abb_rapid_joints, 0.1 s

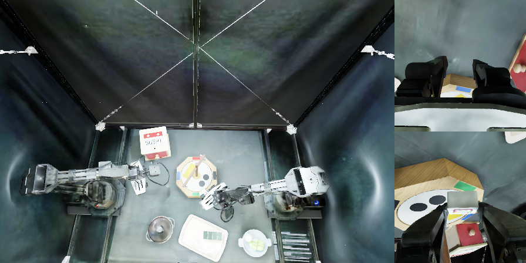R joints 5 2 29 -19 36 -110, 7 -53 108, 16 41 -90, -65 73 21, 37. L joints 12 -28 45 2 62 -8, 53 243 158, 6 -18 -98, 95 31 0, 35. Camera -206 -10 1247, 44 0 -90, 2 -100 1
T_ROB_R: MoveAbsJ [5.2,1.8,29.0,-19.4,36.4,-109.8], vmax, fine, tool0;
T_ROB_R: g_MoveTo 37.0;
T_ROB_L: MoveAbsJ [11.9,-28.2,44.9,1.5,61.6,-7.5], vmax, fine, tool0;
T_ROB_L: g_MoveTo 34.6;

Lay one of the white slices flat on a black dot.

T_ROB_R: MoveAbsJ [5.9,-0.9,33.7,-31.8,34.4,-108.7], vmax, fine, tool0;
T_ROB_R: g_MoveTo 25.7;
T_ROB_L: MoveAbsJ [11.6,-26.9,45.6,1.9,61.6,-8.0], vmax, fine, tool0;
T_ROB_L: g_MoveTo 34.3;
